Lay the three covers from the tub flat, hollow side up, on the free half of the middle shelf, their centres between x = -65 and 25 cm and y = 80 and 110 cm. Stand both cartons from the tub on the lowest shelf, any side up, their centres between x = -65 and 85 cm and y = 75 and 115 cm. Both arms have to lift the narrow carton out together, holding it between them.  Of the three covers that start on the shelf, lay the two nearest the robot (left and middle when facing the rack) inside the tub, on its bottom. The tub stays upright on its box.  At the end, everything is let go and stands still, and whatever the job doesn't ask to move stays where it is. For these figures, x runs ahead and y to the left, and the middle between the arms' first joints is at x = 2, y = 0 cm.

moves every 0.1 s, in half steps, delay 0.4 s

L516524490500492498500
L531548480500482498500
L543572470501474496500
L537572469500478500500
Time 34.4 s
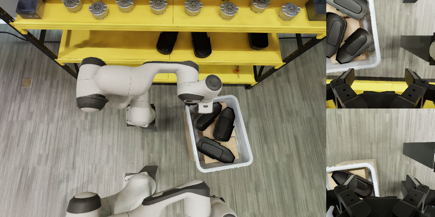C577 R553737187501600498400501498085e434652186 L548737310499600499400499499085e429654311

L539580463498476502500
L544582460496472499500
L550588458494470497500
L539574465496474499500
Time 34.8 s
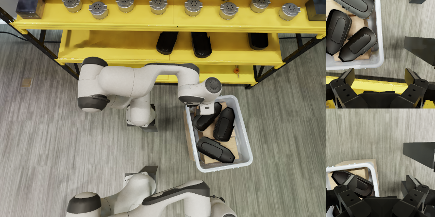C577 R553737187501600498400501498085e434652186 L551741309503600500400503492085e432652310

L537578465496474501500
L539580465496472499500
L546584462494468497500
L537574469494474497500
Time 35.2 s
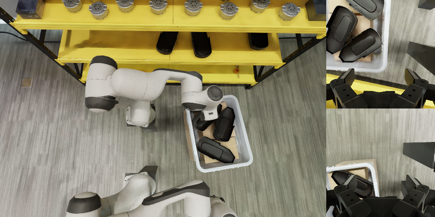C577 R553737187501600498400501498085e434652186 L558751304505600500402505481085e442649309

L537578469494472499492
L537582469494470497492
L541588463495468495493
L535574468494474497500
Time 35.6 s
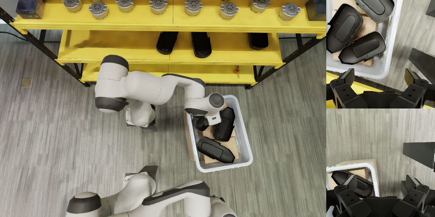C577 R553737187501600498400501498085e434652186 L564760300507600500405507470085e453646308

L533580468492474497485
L537582469492472497485
L543588466491470495488
L536576471492476497500
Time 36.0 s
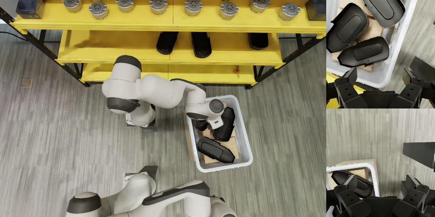C577 R553737187501600498400501498085e434652186 L569770295510599500410509458077e464645307

L537580469493476495486
L539584469491474495486
L541592463489472492488
L533580468491478495500
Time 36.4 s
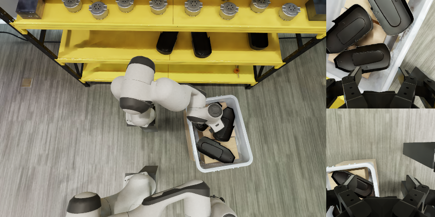C577 R553737187501600498400501498085e434652186 L573781291514599497416510446062e477646306

L531586468489478494492
L533588466487476494492
L533594462485474492493
L527582467487480494500
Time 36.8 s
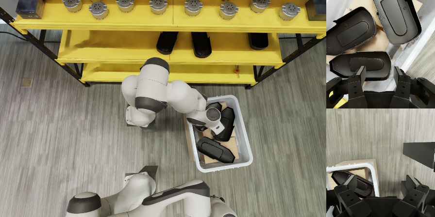C577 R553737187501600498400501498085e434652186 L578791286519598495424511436048e490649307

L525588465487480494500
L527590465485478492500
L529590466483476492500
L524582469487478494500
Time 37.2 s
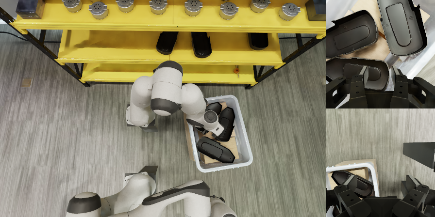C577 R553737187501600498400501498085e434652186 L581801282524597491433510427040e504654306

L522576475487480494500
L521564477489480494500
L519554480491482495500
L515546482492484497500
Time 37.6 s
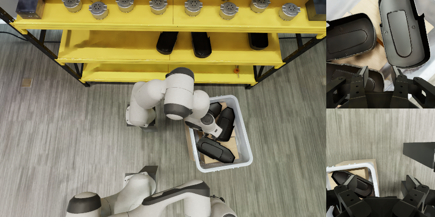C577 R553737187501600498400501498085e434652186 L584812277529595487440507421040e516662304

L513538482492486497500
L510534483494488497500
L508530485494488497500
L508530485494488497500
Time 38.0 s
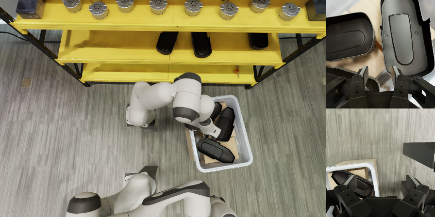C577 R553737187501600498400501498085e434652186 L586820275532593484446504416040e525670302

L506530483494488497500
L506528485494490497500
L504524486496492499500
L504518488496492499500
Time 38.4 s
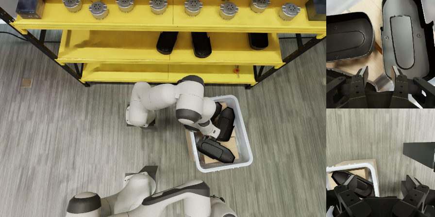C577 R553737187501600498400501498085e434652186 L587823273534592483449503414040e528674301

L503514490496494499500
L503510492498494500500
L501510492498494500500
L501510494
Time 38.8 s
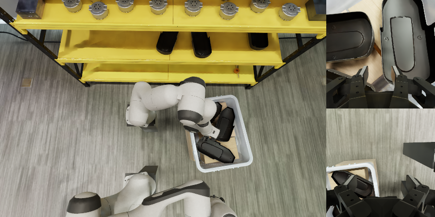C577 R553737187501600498400501498085e434652186 L588826272535592482450502413040e530677300

L501510494
L500506498
hold
hold
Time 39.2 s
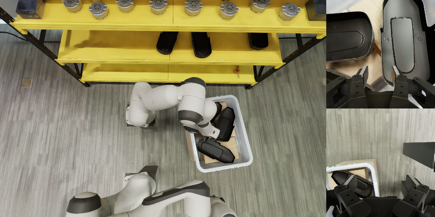C577 R553737187501600498400501498085e434652186 L588826272536592482452502412040e531677300

hold
hold
hold
hold
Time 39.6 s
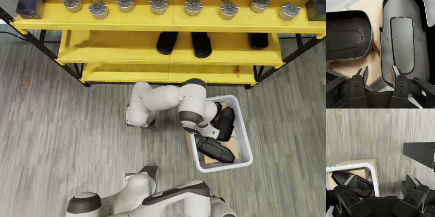C577 R553737187501600498400501498085e434652186 L588827271536592482453501412040e532679299

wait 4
L509524493502500502500
L518552486
L518554486
L524578485
L530594488
L527580494
L527574496
L527564496
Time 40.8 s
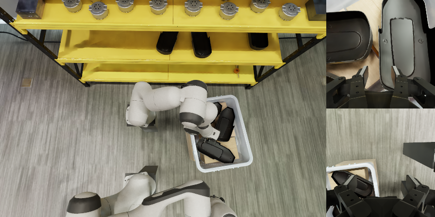C577 R553737187501600498400501498085e434652186 L590830269536592482453501411040e533682298

L522546499
L518534500
L514524504504504499460
L509516505504504501460
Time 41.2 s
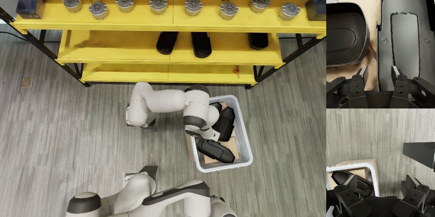C577 R553737187501600498400501498085e434652186 L592840267535592482454500411040e538690296

L507512505504504501463
L505512507504504501478
L503512506504504501494
L501512504504504501495
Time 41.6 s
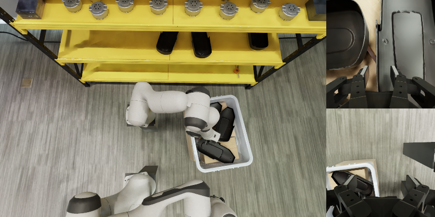C577 R553737187501600498400501498085e434652186 L594844267535592482454500411030e540694296

L501512504504504501495
L501512504502504500495
L499512504
L499510504
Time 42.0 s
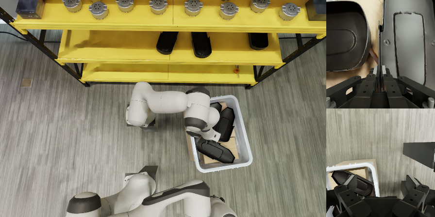C577 R553737187501600498400501498085e434652186 L595844267535592482454501411005e540695295

L500510502
L500508502
L498486502
L498462500
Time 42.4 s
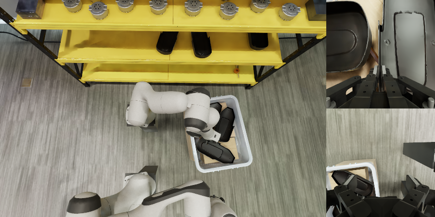C577 R553737187501600498400501498085e434652186 L595844267535592483453501411005e540695295

L498418500
L498376500
L494332499
L490346499
L482330498
L476372501
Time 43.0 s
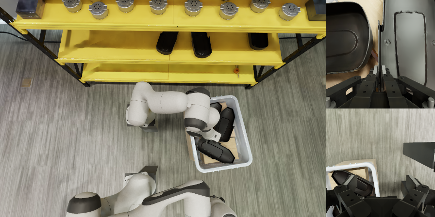C577 R553737187501600498400501498085e434652186 L596843268535592483452502412005e539693295

L471410504
L473444506498494502495
L475466507496494501495
L477472505496494501495
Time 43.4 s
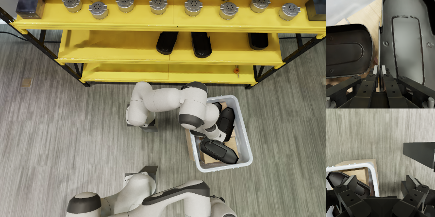C577 R553737187501600498400501498085e434652186 L598826267535592484451503413005e532680297

L482470501496494499495
L488470502496496499495
L492470501
L496478501
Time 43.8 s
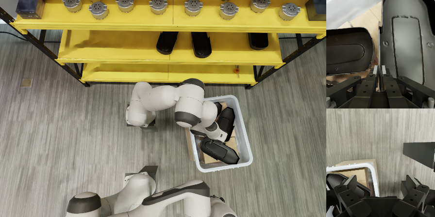C577 R553737187501600498400501498085e434652186 L597821267534593484451503413005e527674298

L498488502
hold
L501506496
L503510496
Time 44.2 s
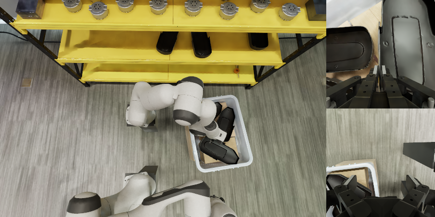C577 R553737187501600498400501498085e434652186 L595818267534592483452502412005e525672299

L503508496
L503508496
L503508496
L505508497
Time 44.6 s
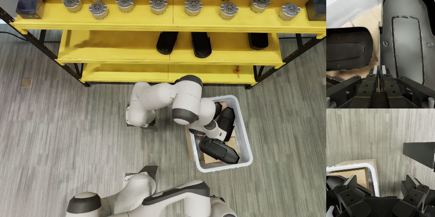C577 R553737187501600498400501498085e434652186 L594816268534592483453501412005e524670300

L505508497
L505508497
L506504497
L506502497
L506500497
L504500499
hold
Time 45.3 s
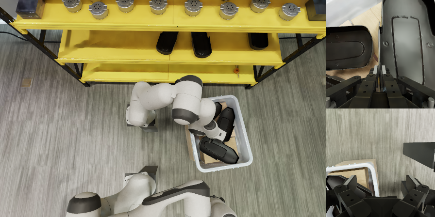C577 R553737187501600498400501498085e434652186 L594817268534593483453501412005e524670300

hold
hold
hold
L490486527500492500495
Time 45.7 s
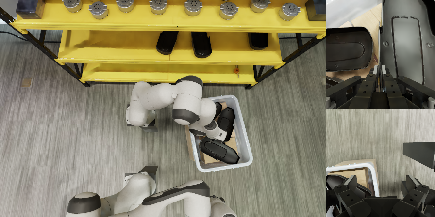C577 R553737187501600498400501498085e434652186 L595817267534592483453501412005e525671300

L483474552500484502495
L473462579501476504495
L471458581501478504495
L464446588501476504495
L459440591501476504495
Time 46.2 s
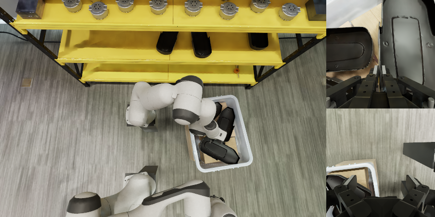C577 R553737187501600498400501498085e434652186 L595817268534592483454501411005e525671300

L453438594501472506495
L455444581501476506495
L453444580501476506495
L451444580501474506495
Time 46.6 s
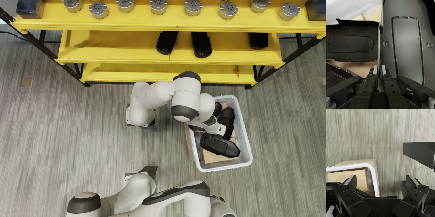C577 R553737187501600498400501498085e434652186 L594814277535593486463500407005e522667304

L450442586501472506495
L454450572499476506495
L451448576499474506495
L449448580499472506495
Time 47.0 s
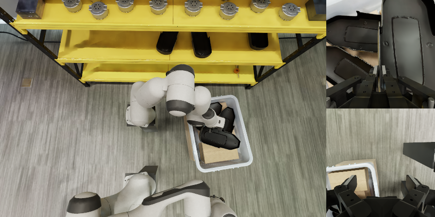C577 R553737187501600498400501498085e434652186 L590808289534594490473500404005e516662308

L446446585499470506495
L452450572499476504495
L450450572501476504495
L447450575501474504495
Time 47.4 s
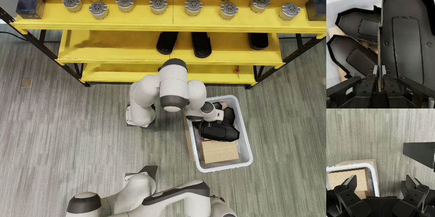C577 R553737187501600498400501498085e434652186 L586803300532594493484499401005e508657312

L442448581501470506495
L448454568499474504495
L446452571499474504495
L443450573499476504495
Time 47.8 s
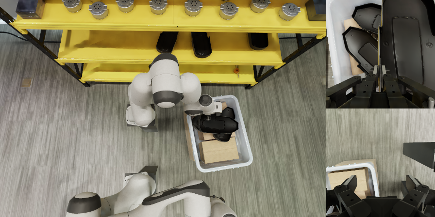C577 R553737187501600498400501498085e434652186 L582798311531595497495498400005e500652314

L440450581501476504495
L446456569502480502495
L443456573502478502495
L439456574501476504495
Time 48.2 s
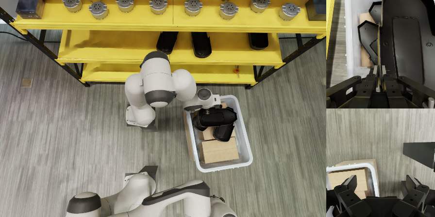C577 R553737187501600498400501498085e434652186 L578793321529596500508498400005e492649314

L436454580499472504495
L444458569502476502495
L440458568502476502495
L436460570502476502495
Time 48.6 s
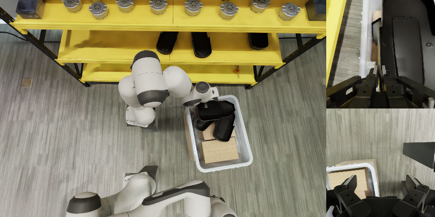C577 R553737187501600498400501498085e434652186 L573788332527596504518498402005e484647313

L431458575501474504495
L439464564501478504495
L437462564502476502495
L433464563502474502495
